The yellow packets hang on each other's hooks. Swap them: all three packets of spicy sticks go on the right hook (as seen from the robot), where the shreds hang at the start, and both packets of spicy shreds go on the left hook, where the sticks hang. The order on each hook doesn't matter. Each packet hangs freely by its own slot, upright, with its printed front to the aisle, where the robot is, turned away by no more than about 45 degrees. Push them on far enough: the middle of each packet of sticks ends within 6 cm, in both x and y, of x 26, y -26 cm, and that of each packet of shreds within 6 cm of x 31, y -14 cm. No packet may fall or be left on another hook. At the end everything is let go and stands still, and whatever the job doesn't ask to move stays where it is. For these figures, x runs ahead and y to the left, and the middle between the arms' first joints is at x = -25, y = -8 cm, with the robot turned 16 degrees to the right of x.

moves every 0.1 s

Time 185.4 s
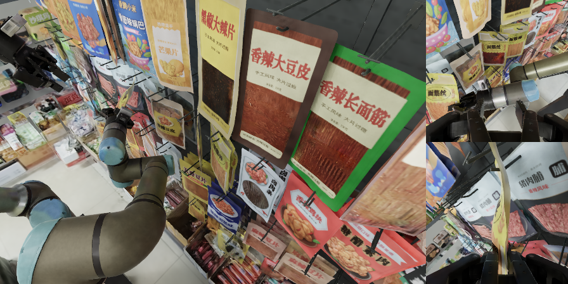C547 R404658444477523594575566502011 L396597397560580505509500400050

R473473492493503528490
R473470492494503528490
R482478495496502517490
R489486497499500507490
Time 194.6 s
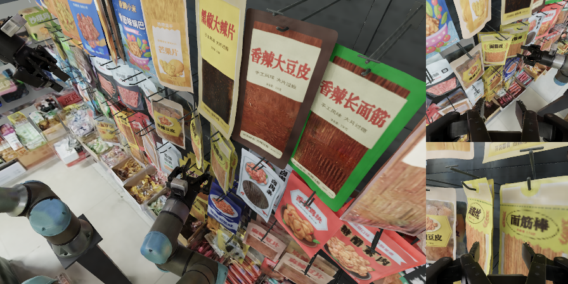C547 R491661376536508593593498464065 L396597397560580505509500400050

R503487500501522500500
R503486499501523500500
R503486500502524500500
R503485500501526500500
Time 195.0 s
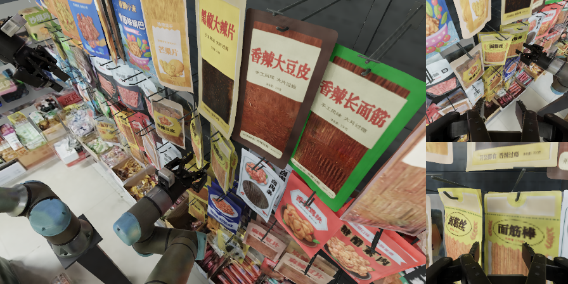C547 R493656376560507580580498440065 L396597397560580505509500400050

R504485500502527500500
R511486504501524500500
R518489509501521500500
R521493512500512500500
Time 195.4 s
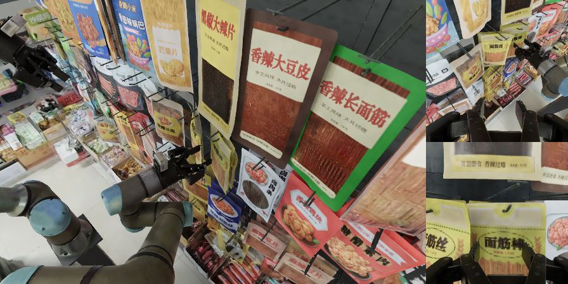C547 R497651377582505558558499418065 L396597397560580505509500400050

R517498512500505500500
R516500511
R515500511
R515500510
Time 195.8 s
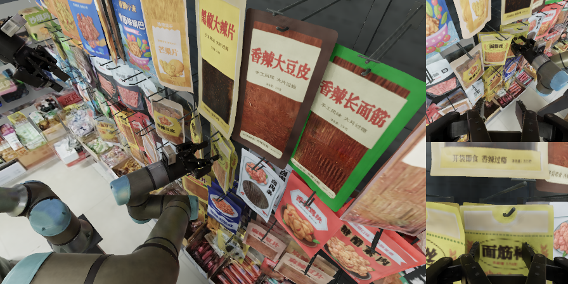C547 R504650382584505554554500416065 L396597397560580505509500400050

R515501510
R516501510
R516500510
R515500510
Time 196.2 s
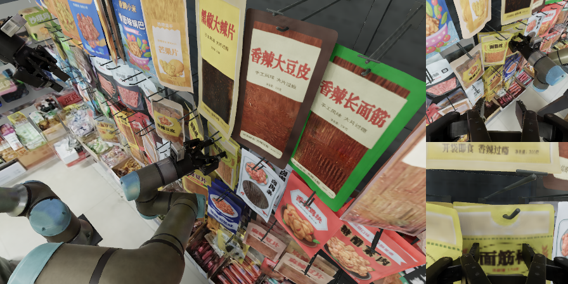C547 R509651385584505554554500416065 L396597397560580505509500400050

R514500510
R509500506
R504500503
hold
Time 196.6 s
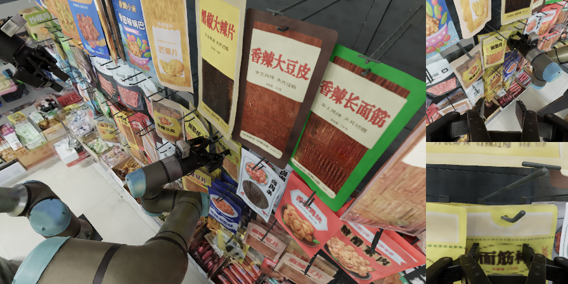C547 R512651387584505554554500416065 L396597397560580505509500400050

hold
hold
hold
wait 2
R494500496
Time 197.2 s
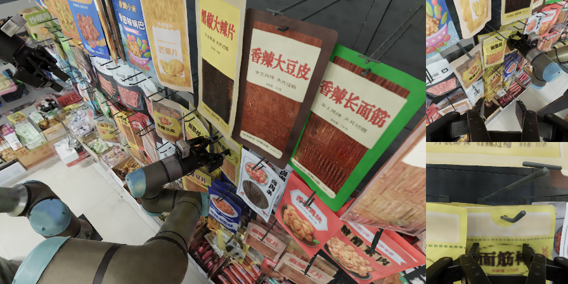C547 R512651387584505554554500416065 L396597397560580505509500400050

R489500492
R478500485
R472499481
R461499476
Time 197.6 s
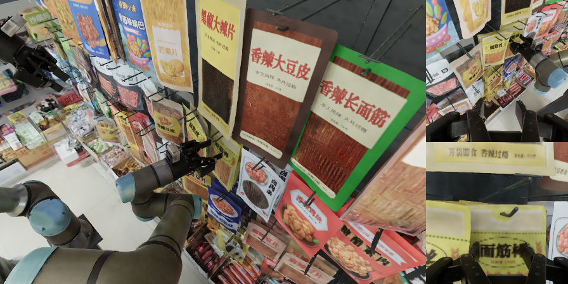C547 R504651382584505554554499416065 L396597397560580505509500400050

R455499474
R451499494
R452499515
R455499533
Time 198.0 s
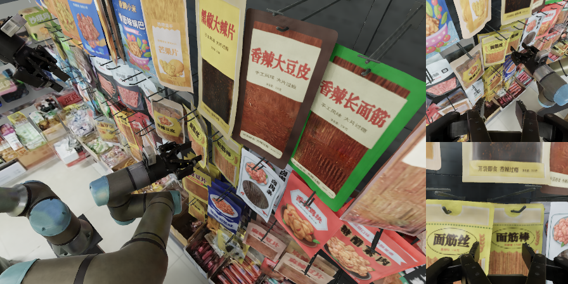C547 R487650382584505554554499416065 L396597397560580505509500400050

R457500535
R460500538
R461500538
R486500533
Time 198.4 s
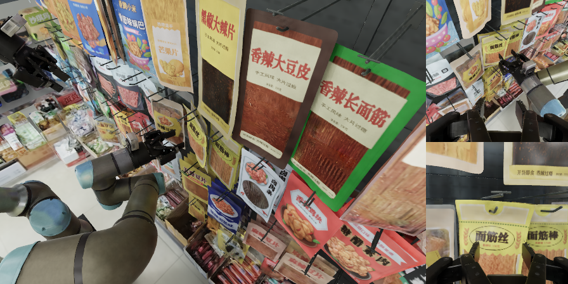C547 R473650396584505554554499416065 L396597397560580505509500400050

R510500528
R524500520
R520500515
R516500511
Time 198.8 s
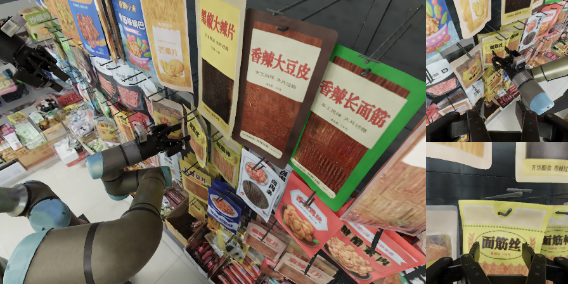C547 R479650403584505554554499416065 L396597397560580505509500400050

R515500511
R515500510
R515500510
R515500509
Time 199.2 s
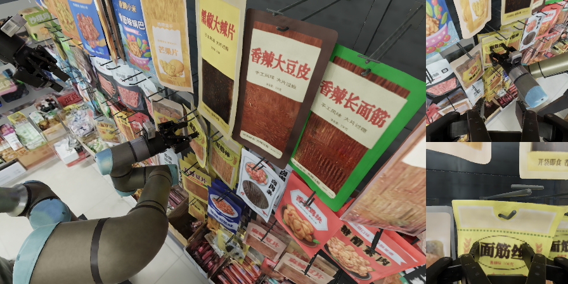C547 R485650407584505554554499416065 L396597397560580505509500400050

R514500509
R509500506
R504500503
hold
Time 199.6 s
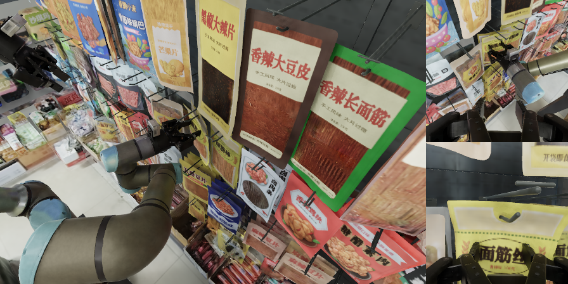C547 R488650409584505554554499416065 L396597397560580505509500400050

hold
hold
hold
hold
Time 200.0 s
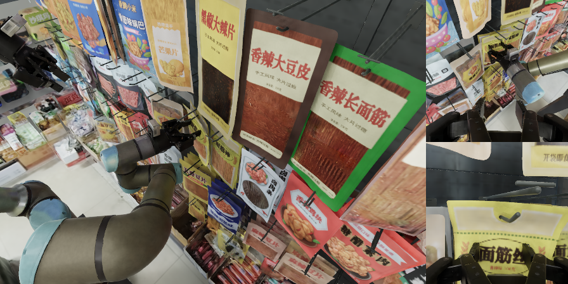C547 R488650409584505554554500416065 L396597397560580505509500400050

hold
R495500496
R490500493
R481500488
R477498485
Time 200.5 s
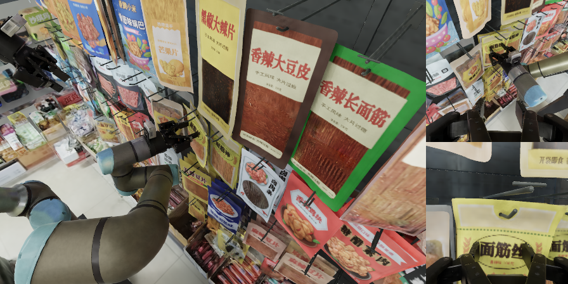C547 R484651407584505554554499416065 L396597397560580505509500400050

R468498478
R462498474
R459499472
R460499474
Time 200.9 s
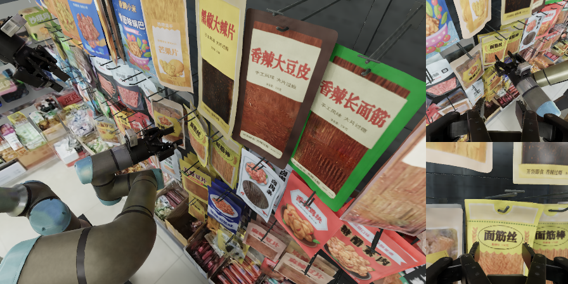C547 R471651398584505554554499416065 L396597397560580505509500400050

R469499479
R476498484
R489498492
R495498496
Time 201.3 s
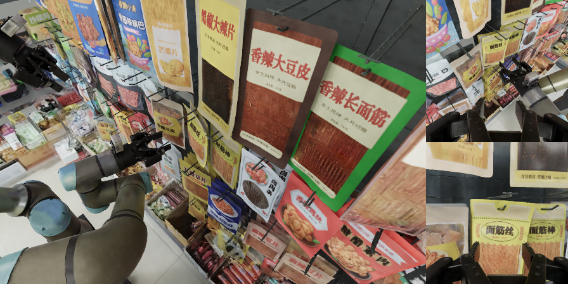C547 R463650393584505554554499416065 L396597397560580505509500400050

hold
hold
hold
hold
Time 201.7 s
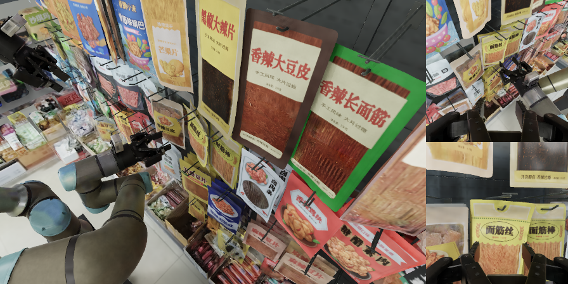C547 R463650393584505554554499416065 L396597397560580505509500400050

hold
hold
hold
hold
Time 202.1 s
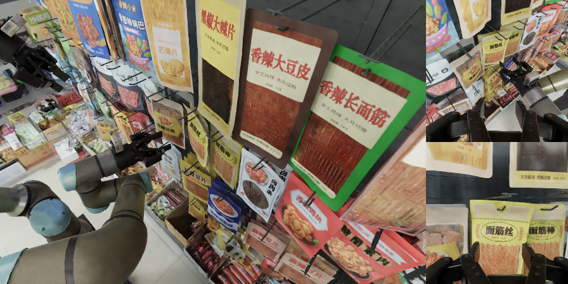C547 R463650393584505554554499416065 L396597397560580505509500400050

hold
hold
hold
hold
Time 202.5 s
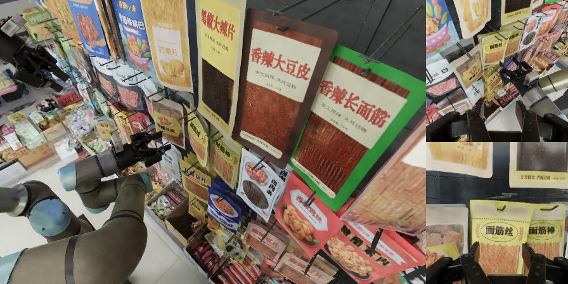C547 R463650393584505554554499416065 L396597397560580505509500400050

done
